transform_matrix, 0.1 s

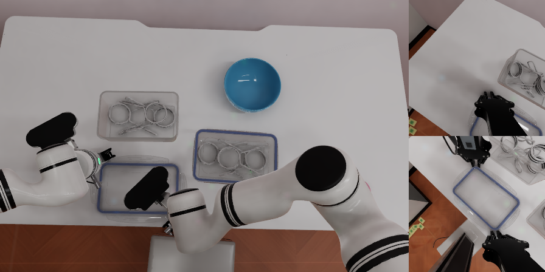R 171 29 13, 1 9 -100, 72 -70 -6, 12. L 305 233 15, 21 9 -97, 52 -85 3, 15. Camera 160 -8 846, 25 -2 -97, 2 -100 3
right matrix: 0.698 0.716 0.005 0.171 0.713 -0.696 0.087 0.029 0.066 -0.057 -0.996 0.013; gripper: 0.012
left matrix: 0.827 0.520 0.213 0.305 0.513 -0.854 0.092 0.233 0.230 0.033 -0.973 0.015; gripper: 0.015

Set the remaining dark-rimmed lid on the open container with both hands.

right matrix: 0.697 0.717 0.005 0.174 0.714 -0.695 0.086 0.033 0.065 -0.057 -0.996 0.014; gripper: 0.013
left matrix: 0.828 0.519 0.213 0.302 0.512 -0.854 0.091 0.229 0.229 0.034 -0.973 0.016; gripper: 0.014
